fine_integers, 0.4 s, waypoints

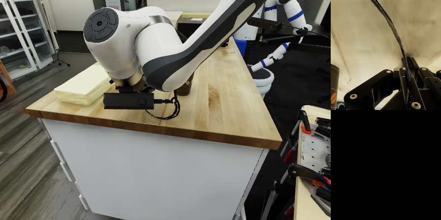R 677 219 20, 31 -55 -78, 86 50 -1, 10. Camera 290 626 333, 46 -68 -57, -83 -56 -1
67670,21902,1991,12536,21833,-4500,967

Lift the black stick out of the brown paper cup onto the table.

67799,22000,2180,12532,21776,-4486,4932
